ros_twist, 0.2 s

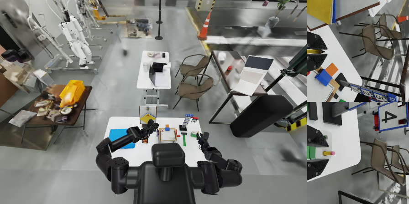R 486 -465 129, 80 -12 -58, -15 -99 0, 24. L 526 10 261, 63 -56 -54, -67 -75 0, 8. Camera -81 67 1420, 62 -1 -79, 1 -100 2

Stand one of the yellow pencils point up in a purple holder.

right_twist: {linear: {x: 0.000, y: 0.000, z: 0.000}, angular: {x: 0.00, y: 0.00, z: 0.00}}
right_gripper: {position: 0.024}
left_twist: {linear: {x: -0.001, y: -0.005, z: -0.035}, angular: {x: 0.00, y: 0.00, z: 0.00}}
left_gripper: {position: 0.000}
